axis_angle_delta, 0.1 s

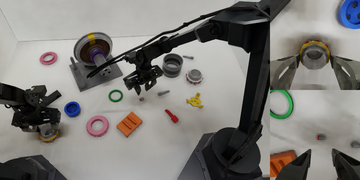R 308 -91 71, -1 5 -100, 36 -93 -5, 32. L 212 284 42, 0 0 -100, -6 -100 0, 64. Camera -119 -3 715, 56 -8 -83, -15 -99 -1

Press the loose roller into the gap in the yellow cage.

right position: 0.0 0.0 0.0; gripper: 3.2
left position: -0.3 0.1 -0.1; rotation: 0.17 0.97 0.18 0.4; gripper: 6.4
